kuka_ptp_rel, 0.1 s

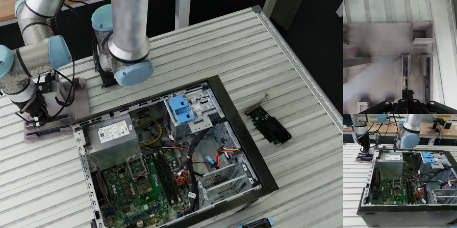R joints 3 -98 146 -138 -89 11, 152 -292 40, 0 0 -100, 99 -14 0, 2. Camera 686 -74 887, -42 17 -89, 37 93 0

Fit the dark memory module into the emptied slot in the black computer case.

PTP_REL {A1 -0.05, A2 -2.67, A3 -1.90, A4 4.58, A5 0.00, A6 -0.06}
GRIP(0.4)
